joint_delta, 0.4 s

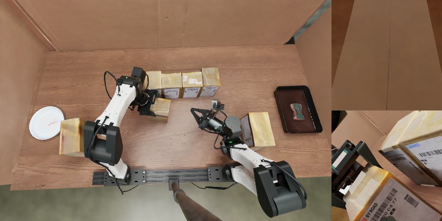R joints 12 73 9 54 -41 40, 281 -81 172, 63 77 -9, 50 -49 -71, 0. L joints -14 106 81 -65 28 -91, 318 90 122, -9 -48 -87, 98 -21 2, 79. Camera 34 43 908, 32 0 -95, -3 -100 -1

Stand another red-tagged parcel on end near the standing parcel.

L492505478507504499488
